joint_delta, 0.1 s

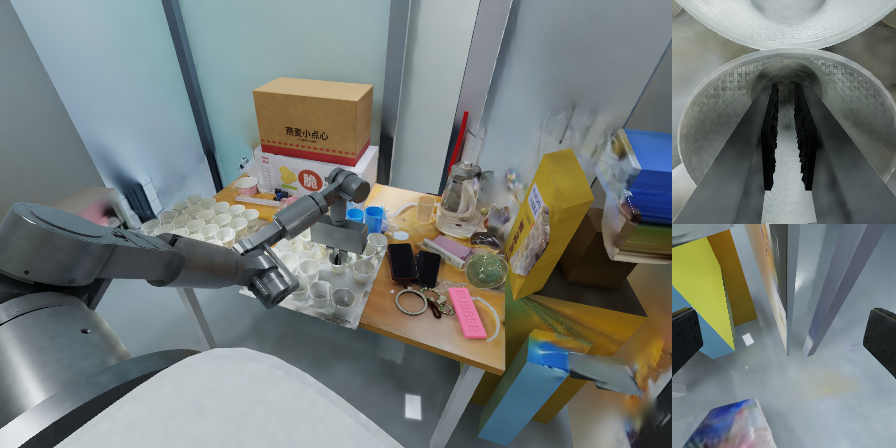R joints 111 -78 -85 -78 17 54 -9, 617 -426 -32, 74 1 -68, 0 -100 -1, 94. L joints -131 -79 107 -64 -20 101 -28, 613 503 29, 0 0 -100, 29 -96 0, 9. Torso joints 200. Base. Head 40 37. Camera 44 38 758, 61 51 -61, 63 -77 -1

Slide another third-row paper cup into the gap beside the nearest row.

L520500499457503521491499 B500500500 E500500
